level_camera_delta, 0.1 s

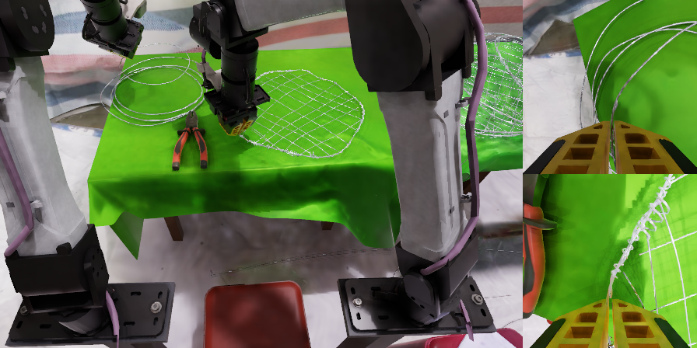R -40 432 466, -8 99 7, 83 3 56, 2. L -289 372 638, -15 87 48, 96 25 -15, 3. Camera 473, 2 78 63, 100 -3 0

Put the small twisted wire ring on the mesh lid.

R486508513507494502498 L498494490495497494497
